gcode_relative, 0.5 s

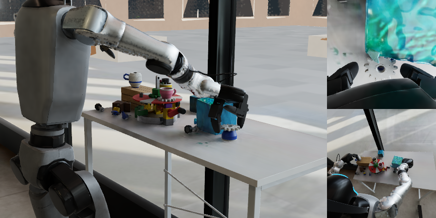R 383 -255 34, -1 -1 -100, 100 -9 -1, 71, tips -30 34 126, -31 116 119, -53 38 50. L 326 167 207, -6 -60 -80, 85 -45 27, 39, tips 23 58 122, 25 103 125, 50 39 48. Camera -589 -1060 372, 65 72 -22, 74 -67 1

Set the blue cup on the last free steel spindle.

T1 G91 G1 X0.4 Y-0.6 Z0.0 A0.1 B-0.1 C0.1 S21.7
T1 M100 (thumb) 1.6 11.1 0.5
T1 M100 (index) 2.1 -7.2 0.1
T2 G91 G1 X0.0 Y0.0 Z0.0 A0.0 B0.0 C0.0 S46.2
